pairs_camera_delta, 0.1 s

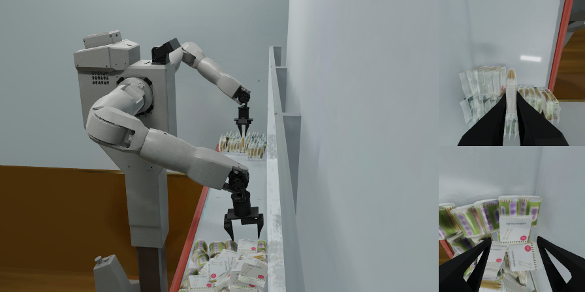R 88 301 1414, 12 93 34, 99 -9 -12, 82. L 132 -59 2320, 0 98 20, -99 -3 10, 17. Camera 876, 0 -94 -34

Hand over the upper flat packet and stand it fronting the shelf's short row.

R: position x=+1 y=+7 z=+3 rotation rx=-0.3 ry=+1.8 rz=+1.4 grip=+1 | L: position x=+1 y=+24 z=+8 rotation rx=+0.7 ry=+0.1 rz=+0.4 grip=-5
